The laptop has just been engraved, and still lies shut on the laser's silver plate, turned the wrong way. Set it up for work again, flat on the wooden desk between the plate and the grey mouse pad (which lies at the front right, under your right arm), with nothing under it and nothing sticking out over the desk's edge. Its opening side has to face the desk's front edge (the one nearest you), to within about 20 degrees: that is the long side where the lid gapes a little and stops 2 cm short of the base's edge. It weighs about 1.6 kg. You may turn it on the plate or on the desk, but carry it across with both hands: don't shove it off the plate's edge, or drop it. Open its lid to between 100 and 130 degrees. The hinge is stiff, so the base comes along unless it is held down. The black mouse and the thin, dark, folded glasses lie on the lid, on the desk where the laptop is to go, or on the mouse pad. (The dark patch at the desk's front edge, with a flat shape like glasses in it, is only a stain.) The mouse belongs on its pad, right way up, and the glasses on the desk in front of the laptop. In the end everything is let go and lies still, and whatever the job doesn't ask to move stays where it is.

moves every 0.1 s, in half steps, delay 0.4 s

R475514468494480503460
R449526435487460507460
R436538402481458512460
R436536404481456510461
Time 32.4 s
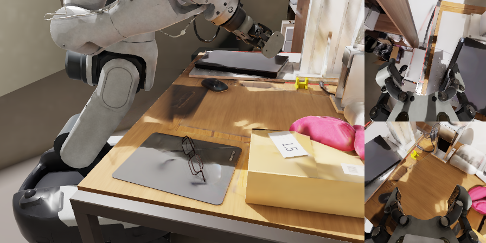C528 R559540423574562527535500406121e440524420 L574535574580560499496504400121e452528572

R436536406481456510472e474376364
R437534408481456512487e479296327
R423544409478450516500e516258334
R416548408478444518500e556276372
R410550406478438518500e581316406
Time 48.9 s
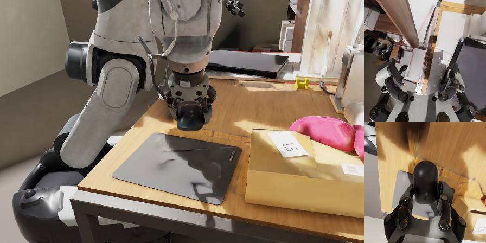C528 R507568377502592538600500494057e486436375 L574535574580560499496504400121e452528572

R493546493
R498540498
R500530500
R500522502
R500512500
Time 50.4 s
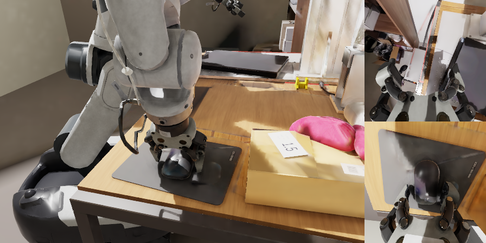C528 R502581357506593537598501481082e481453370 L574535574580560499496504400121e452528572

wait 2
R500464500
R500428502
R520418522500514504500
R541424550505528506500
R563442584511542507500 L489510493495508509460
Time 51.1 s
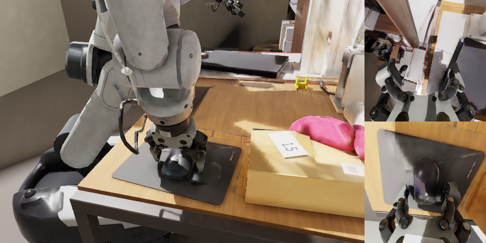C528 R502580357507592537598500481085e481452370 L574535574580560499496504400121e452528572

R574458597513550509500 L480520484488514517460
R584464612515552509500 L479520488486516519460
R585464612515552509500 L479520488486516518476
R582464614517552506500 L477520490486516518488
R580468615517552506500 L477522488486518519500e509488551
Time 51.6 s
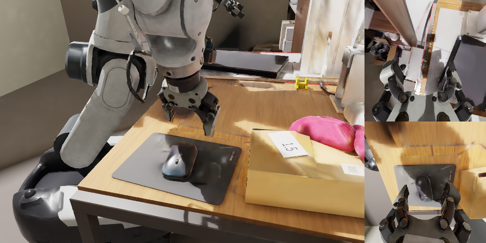C528 R510564369512591539590507456085e485436375 L573537572577564493491500400099e452528573

R574476619517548504494 L479522488488516519500e509484565
R571484624516544502494 L477524490490516519500
R563494630518542500488 L474524484486518519500
R562500635520540498490 L477522486486518519500e512480555
R556504637522540500494 L479522488486518519500e513474567
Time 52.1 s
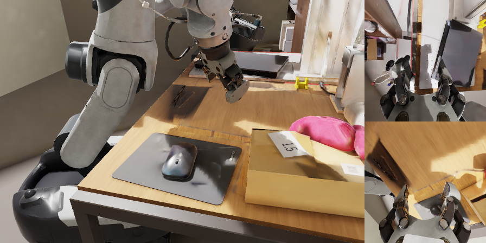C528 R529557394525588541559520422085e486428379 L567542568564572474478484404066e455527578

R558502639522540498500e475626454 L477526490488518519500
R558502641522540498500e455682456 L475526486488518519500
R561498645526540495500 L476522484488516519500e518476544
R562498643528542495500 L477522486486516519500e519470554
R567498648530548497500e465780592 L475526490488518521500
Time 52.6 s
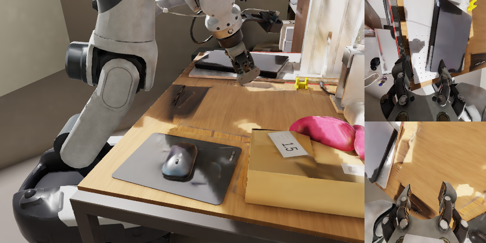C528 R546556423541583538523531408071e485437375 L561547564545577455467467411066e458523591

R577490663532550495500e509744632 L476532484488518519500
R575488669531546493500 L480534480488516517500e522482524
R556504639524530496500 L484540479493510511500e511480529
R539526605516518498500 L489544487499504506500
R525544568506510499500 L490542483
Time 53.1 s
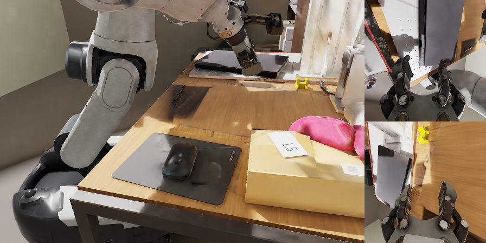C528 R560560450555578530490542410071e472493375 L554553559522577440461450422066e463518600

R513554551e498536564 L492542481e499490514
R507532527e494520537 L493526487e500486518
R499512512 L494514501
hold
hold
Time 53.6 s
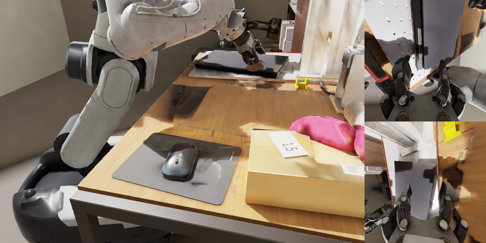C528 R573565479565571525470555422071e478524405 L550563555512574434460443428066e465516602

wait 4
R507508505502500502500 L496508496
R511518513 L493518493502502500500
R514514515 L491518489e500486518
R510506515 L491512487e500480524
R510498515500498498500 L487506495500500500500
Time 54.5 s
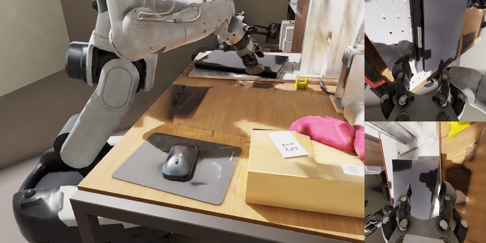C528 R573569483565571526470555422071e477526410 L550566553511574434460442429066e465514605

R510496515500496496500 L485500491500498500500
R510494515498492496500 L483500492500494502500
R509494513495490494500 L481500492500492502500e482486518
R510492515495488492500e508500503 L475500488500492502500e476484520
R508490517495488492500e506500503 L469500487500492504500
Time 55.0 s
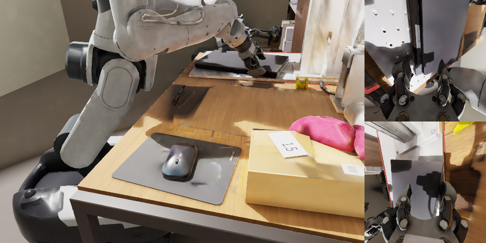C528 R576571486565572526470556423071e479527413 L548569551512574434460443428066e465512607

R508490519497488492500 L468502485498492504500
R508490523499486490500 L468502485498492504500
R508490523499486490500 L468502483498492504500
R506490523497486490500 L468502483498492504500
R506490523497484490500 L468504481496492504500
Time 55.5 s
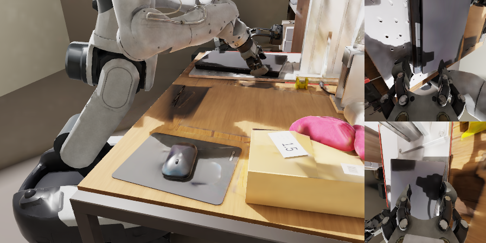C528 R578571487566570527478553418072e482527412 L545569550517575436467444424066e459510610

R505490526497484492500 L466504481496492504500
R505490526497484492504e506500503 L466504479496492504500
R505490528499484490500e503502506 L466504479498492504500
R505490526501486490500 L468502479498492504500
R503492526499486492500 L468502477497492506500
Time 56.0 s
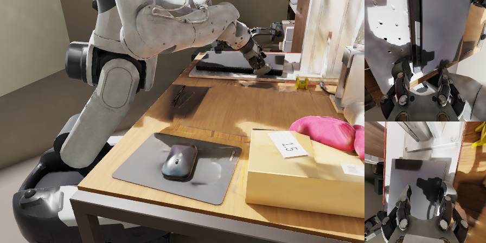C528 R580571490568566532490551414072e484526411 L541569549523576439476443421067e453509611

R501492526499486492500 L468502477497492506500
R500500500500500500500 L500500500500500500500
R500500500500500500500 L500500500500500500500
L506498503
L496500496
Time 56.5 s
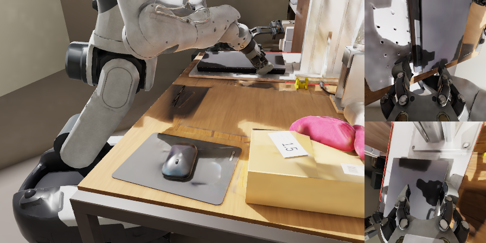C528 R581570493569563537503548412077e486525411 L537569547527576441483444419066e447508610

hold
hold
hold
R504498502502502502500 L500502500498504502500
R506496501502506504500 L500504498494510503500
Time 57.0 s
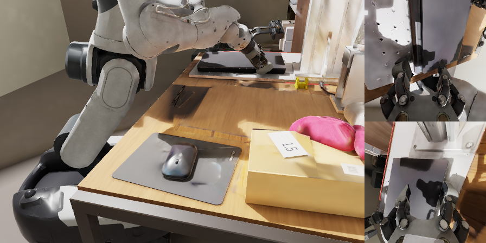C528 R581570494568562538504548412076e486525411 L537569547528576442484444419066e446508610

R507496507502504502500 L499504494496506502500
R503496512502498498500 L495504492498498502500
R504494516500494496500 L489500487498496502500
R502492520500492496500 L484500485498496502500
R502492522499490494500 L480500482498496502500
R500490522499488492500 L476500480498494502500
R498490522501488492500e498502504 L476500478496494504500
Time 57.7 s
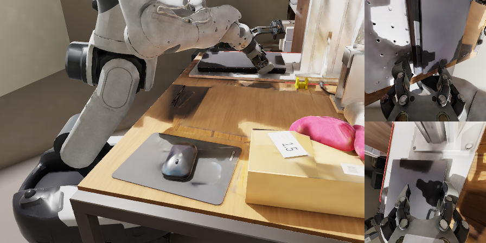C528 R582571494569563537503548412077e487525411 L537570546526576440484442420066e447509610

R498492524501488494500e499504506 L474500476496494504500
R496496524502490498500 L474500476496494504500
R496496524502488500500 L474500476496494504500
R496496524502486502500 L476500476494494505500
R496494524502486502500 L476498476494494503500
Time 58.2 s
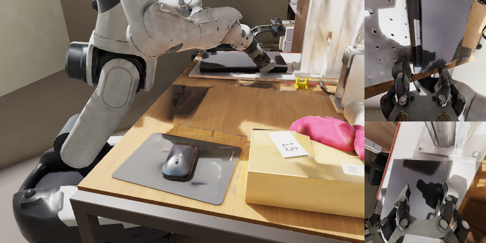C528 R584570496569560540513545412077e488525411 L534570545530576443490443419067e443508609

R494496525504486502500 L473498475496494504500
R500500500500500500500 L500500500500500500500
R500500500500500500500 L500500500500500500500
R498500504 L507500505
R496502502 L498498496
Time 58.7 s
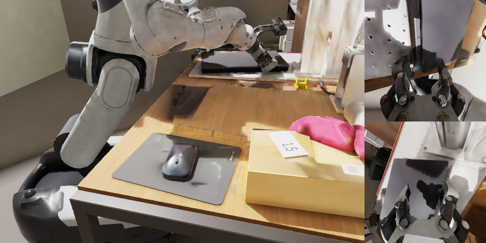C528 R585570499566559546521545413078e490524411 L532570544533577445497443418066e439508608

hold
hold
R499504506502500502500 L495498494496504502500
R501506510504502504500 L495498490492508503500
R501504514502498504500 L495500492496504502500
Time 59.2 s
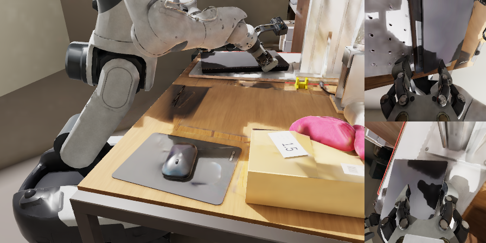C528 R585569499566559547522545413076e491524411 L532570544534577446498443418066e438508607

R502500520502494502500 L491502493498498502500
R501496528502488502500 L485500489498492502500
R497496534502486502500 L481500488498490502500
R500500500500500500500 L500500500500500500500
R500500500500500500500 L500500500500500500500
R494504501
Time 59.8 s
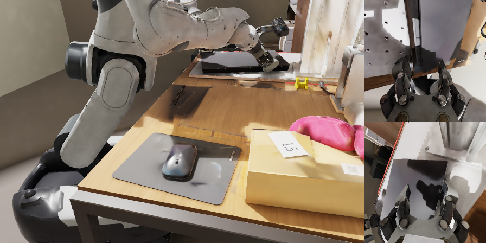C528 R586570500565560548522545414077e492524412 L531570543533576445499442419066e438508607

R500504500
R500502498
hold
R502496498 L500500502498504500500
R504488496502502504500 L500498502498506500500
